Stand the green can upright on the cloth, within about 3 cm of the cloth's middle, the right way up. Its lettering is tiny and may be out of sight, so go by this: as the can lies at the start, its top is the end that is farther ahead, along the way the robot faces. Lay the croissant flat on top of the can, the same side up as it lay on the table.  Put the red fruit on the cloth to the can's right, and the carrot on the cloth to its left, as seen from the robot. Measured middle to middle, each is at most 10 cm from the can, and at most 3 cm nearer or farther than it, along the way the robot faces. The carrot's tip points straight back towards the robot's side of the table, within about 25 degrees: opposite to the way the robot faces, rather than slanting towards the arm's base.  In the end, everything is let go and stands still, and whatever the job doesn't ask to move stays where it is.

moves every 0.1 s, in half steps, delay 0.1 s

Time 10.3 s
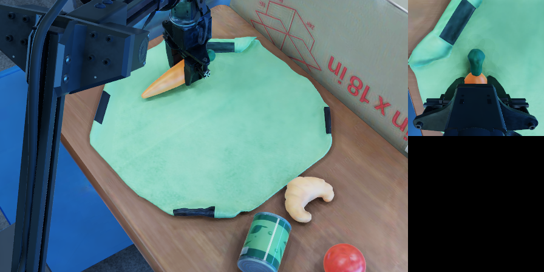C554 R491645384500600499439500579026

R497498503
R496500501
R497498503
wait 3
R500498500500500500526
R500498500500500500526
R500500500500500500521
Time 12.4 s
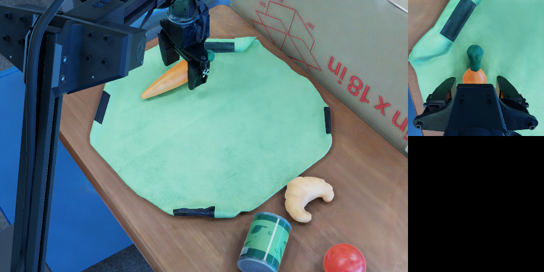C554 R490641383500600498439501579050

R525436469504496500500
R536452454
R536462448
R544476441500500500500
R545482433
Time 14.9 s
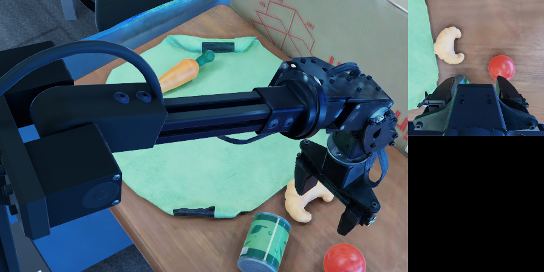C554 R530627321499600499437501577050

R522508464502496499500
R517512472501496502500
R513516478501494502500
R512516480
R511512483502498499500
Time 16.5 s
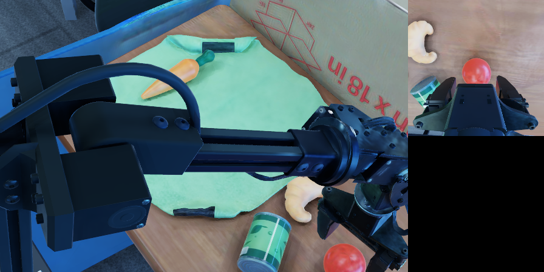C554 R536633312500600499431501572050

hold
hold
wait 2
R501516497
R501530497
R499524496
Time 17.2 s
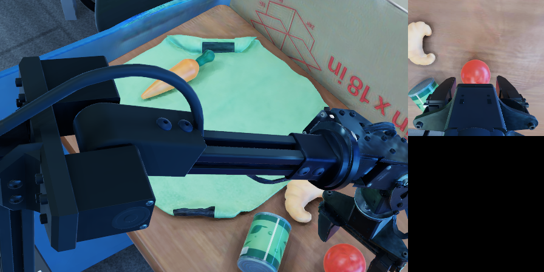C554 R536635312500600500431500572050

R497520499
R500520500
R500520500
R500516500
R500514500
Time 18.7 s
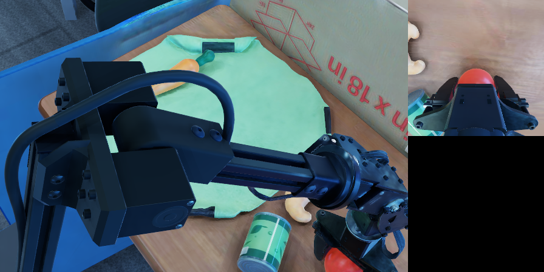C554 R536644312500600500431500572043

R500500500500500500460
R500500500500502500460
R500482500
R501464502
R492448514500494500490
R487436527499488498490
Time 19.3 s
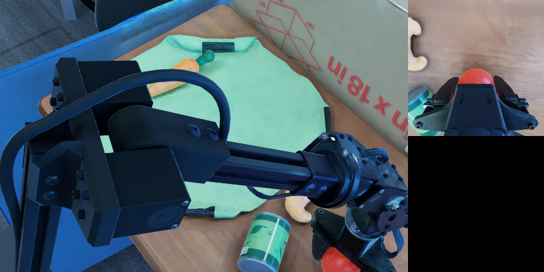C554 R535642311497600499431499572042

R479444545500482496490
R470460561500474496490
R466470562501474497490
R463480561499474498490
R460486564499472498490
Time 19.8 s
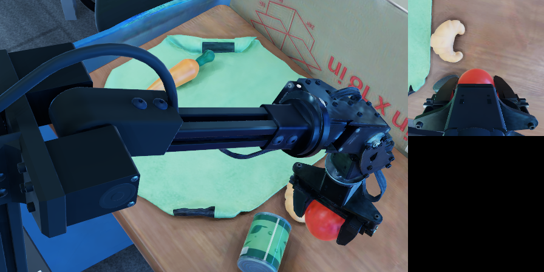C554 R529633321499600500421499561042

R458488565499472498490
R458492565499472498490
R458496565499472498490
R460496564499472498490
R460504564499472498490
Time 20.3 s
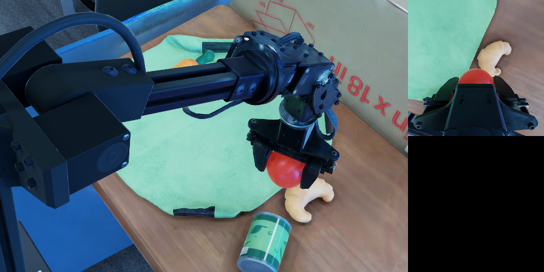C554 R519631337500600500409500542042

R460512564499474498490
R469512548497480499490
R474518540499484498490
R481522535499486498490
R484522530499488498490
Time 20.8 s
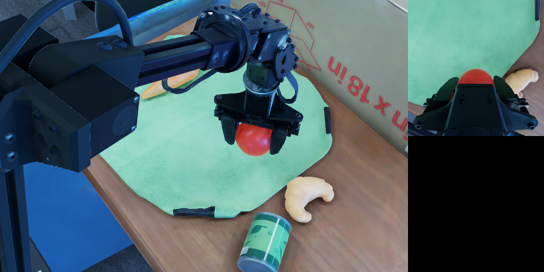C554 R511635348499600498403499525042

R489522521499492498490
R495520515
R497520510
R497516508499498498490
R498514505
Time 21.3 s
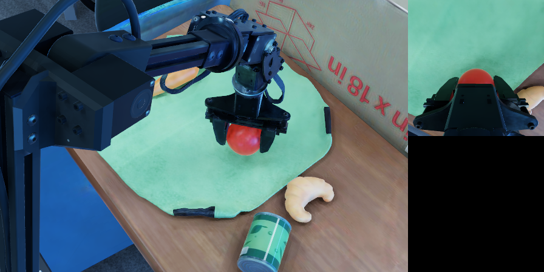C554 R510640351499600498402500522042

R500514504
R500514504
R499514503
R499508503
R498504501
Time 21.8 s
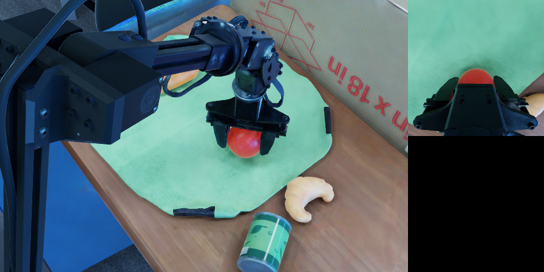C554 R510643353500600499402500521042

hold
hold
hold
hold
hold
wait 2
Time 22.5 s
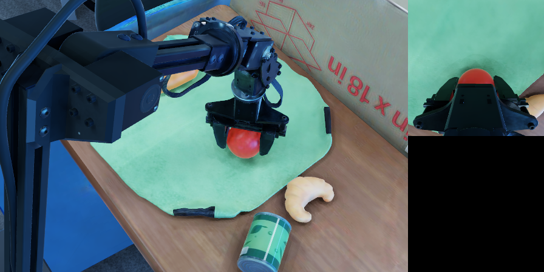C554 R510643353501600499402501521042

hold
R500500500500498500514
R500500500500500500510
R500500500500500500508
hold
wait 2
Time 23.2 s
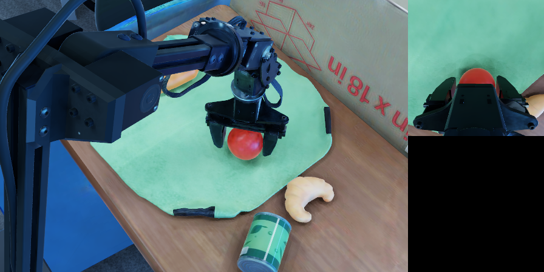C554 R510643353501600499402501521050

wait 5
R500482500
R500464500
R504442499
R504428494497500499500
R513430472484504498500
R517442449472506500500
R518462435469512503500
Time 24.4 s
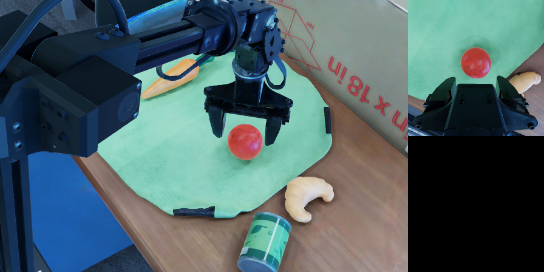C554 R509632348499599488402502519050

R519474431469514503500
R520484430467516504500
R518490435468516506500
R515494443469514510500
R514496447468512510500
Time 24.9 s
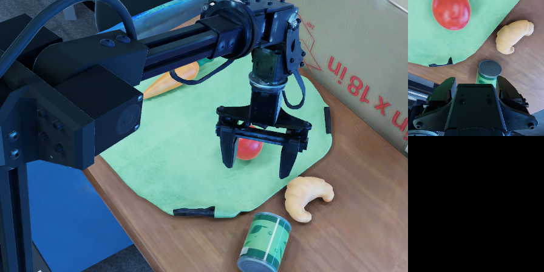C554 R512627332494591460404505526050

R514502454466510513500
R513504461469510514500
R510502477480506510500
R507506480482506509500
R506506481481504512500
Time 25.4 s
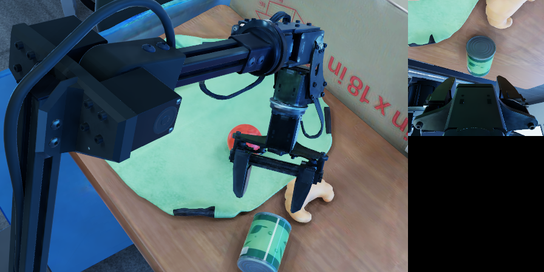C554 R514628323483578439405503531050

R506506481481504512500
R506502489488504507500
R506504493493502505500
R504508494495502504500
R504512494495502504500
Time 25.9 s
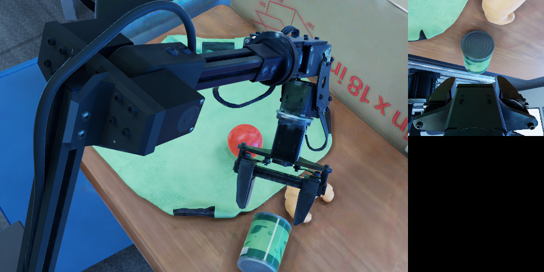C554 R515630321478569431405501532050

R506510493495502504500
R504506494
R503500497
R504498499
R504498499
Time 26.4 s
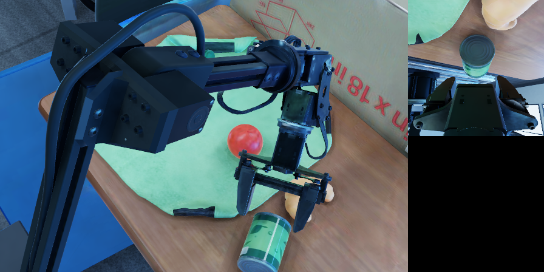C554 R515632320476567429405500532050

R504496499
R504498499
R502498499
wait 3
R496518500500504500500
R491532499503506501500
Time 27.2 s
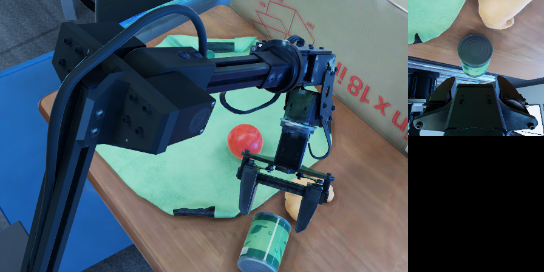C554 R516632320476567429406500533050

R490532497
R493530498
R496528500
R496526500
R496520500
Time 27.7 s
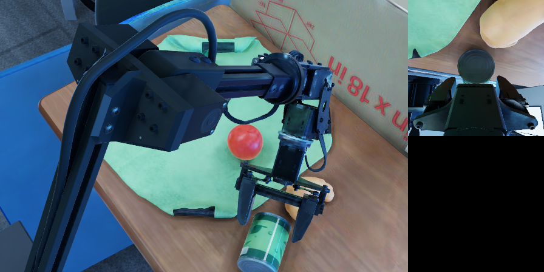C554 R515638320475567430406499533050

R496518500
R496518501
R496518500
R496518500
R496512500
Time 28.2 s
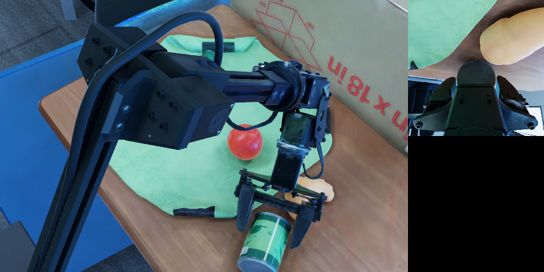C554 R515641320475567430406499533050

R496506500
R496504501
R496504501
R496504501
R496504500
R497504499
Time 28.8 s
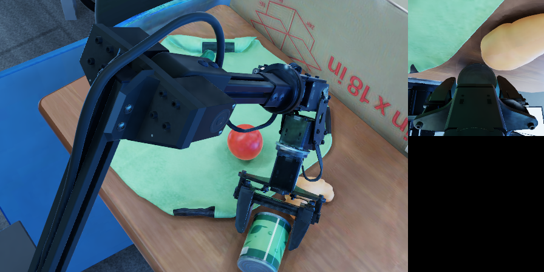C554 R515642320474567430406499534050

hold
hold
hold
R500500500500500500460
R500500500500500500460
R500500500500500500460
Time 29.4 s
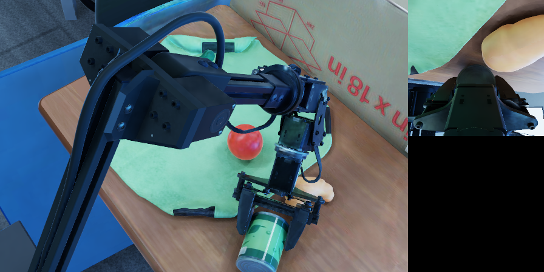C554 R515642320474567430406499534044

R500500500500500500460
R500500500500500500460
R500482500
R500462500
R500450504508500493490
R500438511518502485490
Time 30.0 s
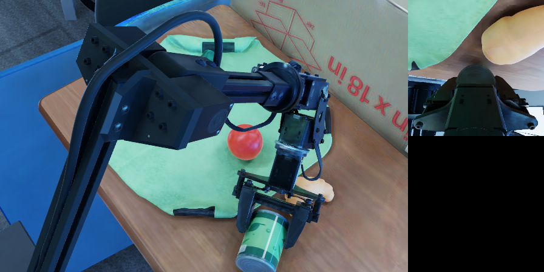C554 R515640320474568431406500535044

R496440517524500480490
R494446519527498477490
R490452530529496474490
R486456537529494476490
R482462548530488478490
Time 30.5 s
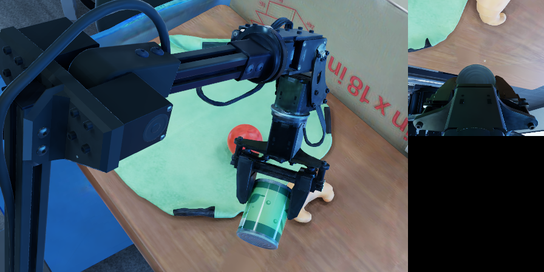C554 R514627323486584447408508538044

R481468552530486478490
R480476555531488482490
R477480558532488483490
R477484558533488485490
R475488557533488485490
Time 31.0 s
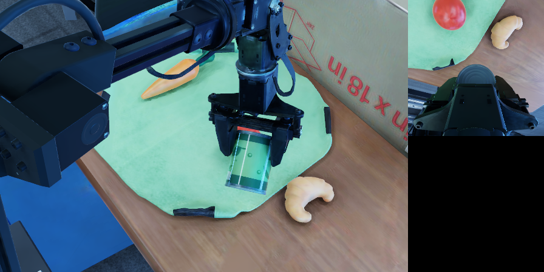C554 R510622338506596474406514532044

R475492557534490489490
R475494557535490491490
R477498558536490493490
R475500557536492495490
R475502552535494495490
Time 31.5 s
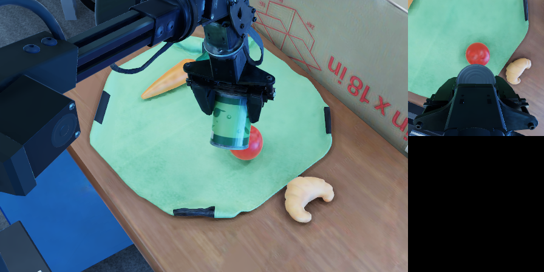C554 R505622351514599503406512531044

R475506552535494495490
R477512547535498495490
R480516542534500493490
R481520535533502492490
R482522531533504492490
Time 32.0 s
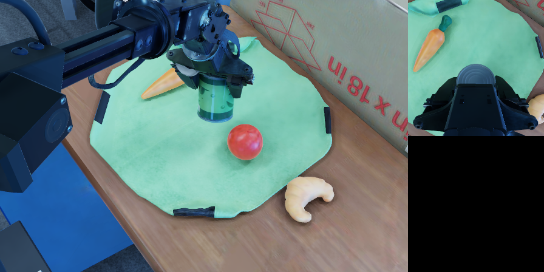C554 R501626363519592534406507533044

R484524521533506492490
R487526516533506492490
R490526508522504496490
R491526505514500497490
R495524504510500498490
